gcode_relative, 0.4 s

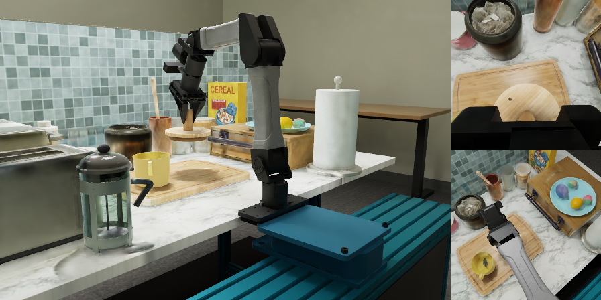R 384 -56 194, 50 -10 -86, -18 -98 1, 28. Camera -583 774 347, 68 -70 -19, -72 -70 0

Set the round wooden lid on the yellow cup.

G91 G1 X-4.2 Y47.1 Z8.8 A0.0 B0.0 C5.8 S16.9
